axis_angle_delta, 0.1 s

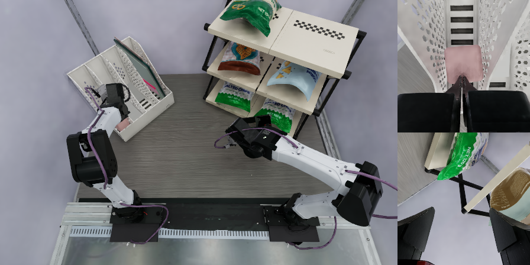R 278 -210 222, 72 -34 -61, 68 20 70, 86. L 406 430 110, 48 52 -70, 73 -68 0, 0. Camera -126 32 914, 49 3 -87, 1 -100 -2

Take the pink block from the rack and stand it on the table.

right position: -1.5 -1.0 -0.6; rotation: -0.56 0.76 0.34 4.2
left position: 0.0 0.0 -0.3; rotation: -0.69 0.66 -0.29 1.0
